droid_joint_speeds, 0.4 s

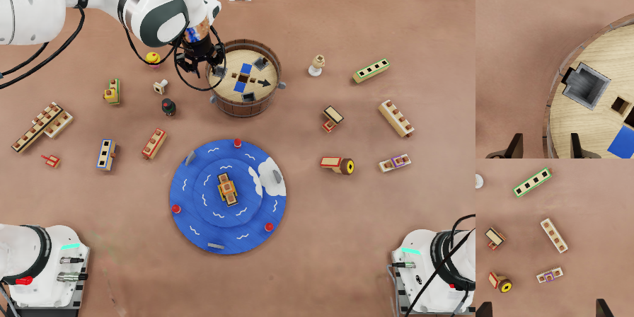R joints -2 -2 0 -88 3 77 0, 495 -527 495, -15 3 -99, -3 -100 -3, 88. L joints -23 29 -18 -103 9 133 -57, 520 106 138, 2 -8 -100, 23 -97 8, 44. Camera 0 1 849, 32 1 -95, 1 -100 0

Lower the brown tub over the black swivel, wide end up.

[0.00, 0.00, 0.00, 0.00, 0.00, 0.00, 0.00, 0.00, -0.01, 0.06, 0.01, 0.00, 0.02, 0.05, -0.02, 0.49]
